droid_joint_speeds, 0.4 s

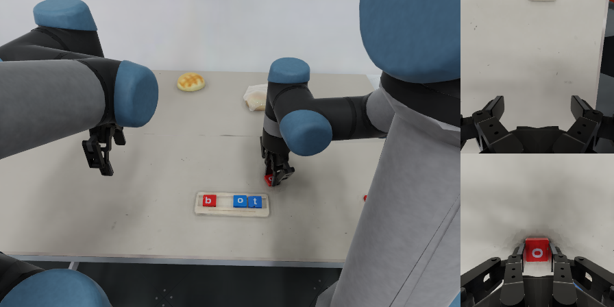R joints -172 -81 130 -139 -90 76, 398 -62 24, -1 0 -100, -93 -37 1, 29. L joints -197 -111 135 -114 -90 73, 332 290 142, 0 0 -100, -100 0 0, 85. Camera -116 41 593, 72 1 -70, 2 -100 1

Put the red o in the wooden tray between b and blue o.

[0.00, -0.07, -0.03, 0.11, 0.00, 0.00, 1.00, 0.00, 0.00, 0.00, 0.00, 0.00, 0.00, 0.00]
